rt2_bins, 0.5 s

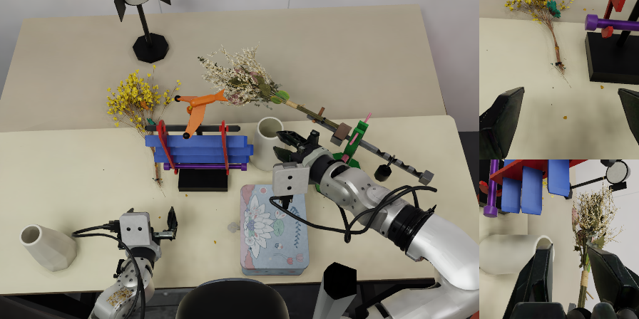R 360 -88 212, 73 56 -39, 49 -3 87, 27. L 289 164 75, 93 -5 -36, -2 -100 6, 76. Camera -9 -3 864, 46 -2 -89, -5 -100 -1

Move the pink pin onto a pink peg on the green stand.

0 124 104 125 125 81 128 174 95 174 128 126 113 169 18
